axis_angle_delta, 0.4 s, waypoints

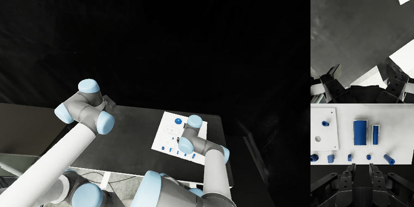R 320 -250 108, -1 0 -100, -27 -96 0, 27. L 336 247 307, 3 0 -100, -68 -74 -2, 85. Camera -127 -43 964, 70 1 -71, 3 -100 3

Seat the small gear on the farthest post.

right position: 3.4 12.3 -2.1; rotation: -0.37 -0.92 0.13 0.1; gripper: 2.7
left position: 0.0 0.0 0.0
